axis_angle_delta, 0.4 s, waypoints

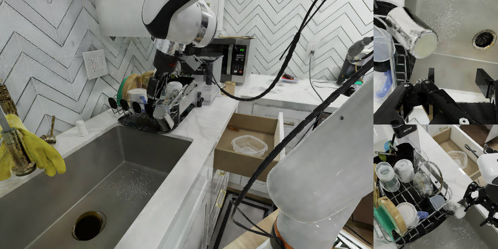R 504 124 192, 27 24 -93, -70 71 -1, 59. Camera -103 368 426, 75 -47 -46, -53 -85 0

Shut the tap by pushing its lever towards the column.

position: 9.2 15.2 -1.1; rotation: 0.75 -0.65 -0.12 9.7; gripper: 6.0
